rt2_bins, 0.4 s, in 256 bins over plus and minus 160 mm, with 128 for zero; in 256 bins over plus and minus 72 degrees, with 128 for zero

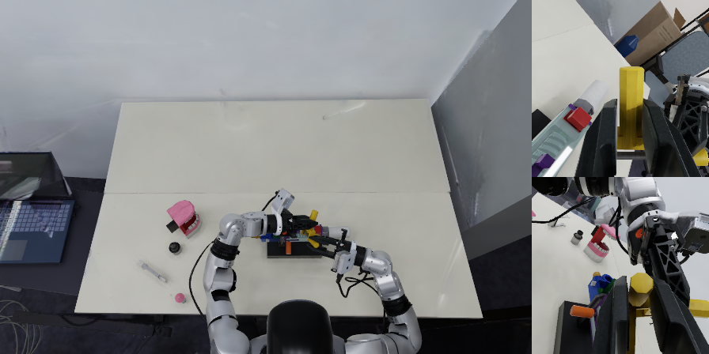R 266 -56 224, 33 94 -4, 75 -23 61, 14. L 323 -61 217, 12 -96 -26, -66 -28 70, 16. Camera -9 57 1138, 45 0 -89, -2 -100 -1

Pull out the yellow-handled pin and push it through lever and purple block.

0 111 121 146 128 128 128 255 128 128 128 128 128 128 255
